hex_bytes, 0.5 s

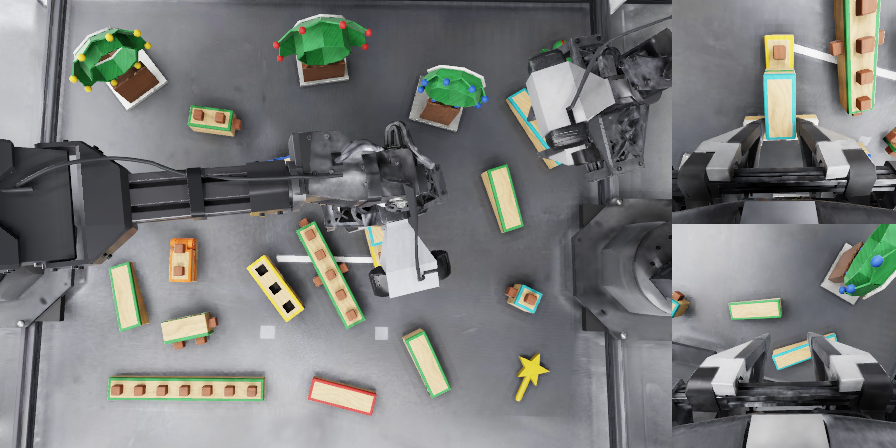R 259 570 165, -25 96 -7, -25 1 97, 40. L 60 651 81, -1 100 -1, -97 -1 -25, 31. Camera 712, 1 100 9, 100 -1 0

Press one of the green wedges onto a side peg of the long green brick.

80080080080080080048F7F28218C77BA8017FAFFF
